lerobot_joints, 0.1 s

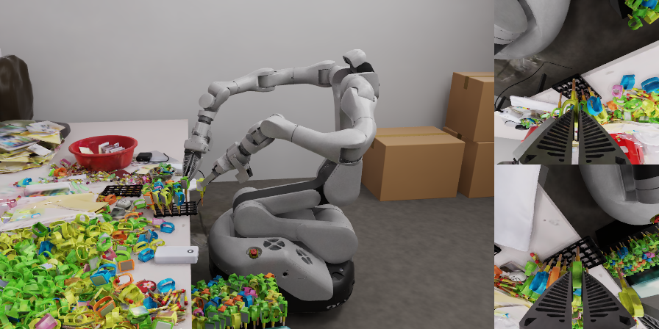R joints 0 -17 -90 -62 -114 49 -23, 418 81 124, 29 47 -83, -87 49 -2, 16. L joints 65 69 18 -120 102 -55 -7, 342 213 149, 64 -36 -68, 50 86 2, 7. Base. Camera 258 1865 829, -5 -94 -34, -100 5 0
{"right_j1.pos": 0.1, "right_j2.pos": -17.3, "right_j3.pos": -90.5, "right_j4.pos": -62.3, "right_j5.pos": -114.3, "right_j6.pos": 48.8, "right_j7.pos": -23.2, "right_grip.pos": 14, "left_j1.pos": 64.8, "left_j2.pos": 69.1, "left_j3.pos": 17.8, "left_j4.pos": -119.6, "left_j5.pos": 102.1, "left_j6.pos": -54.7, "left_j7.pos": -7.1, "left_grip.pos": 6, "forward.pos": 0.0, "left.pos": 0.0, "turn_left.pos": 0.0}

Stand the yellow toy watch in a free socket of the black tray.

{"right_j1.pos": -0.1, "right_j2.pos": -17.3, "right_j3.pos": -90.6, "right_j4.pos": -62.2, "right_j5.pos": -114.4, "right_j6.pos": 48.6, "right_j7.pos": -23.2, "right_grip.pos": 11, "left_j1.pos": 64.8, "left_j2.pos": 69.1, "left_j3.pos": 17.8, "left_j4.pos": -119.6, "left_j5.pos": 102.1, "left_j6.pos": -54.7, "left_j7.pos": -7.1, "left_grip.pos": 3, "forward.pos": -0.3, "left.pos": 0.0, "turn_left.pos": 0.0}
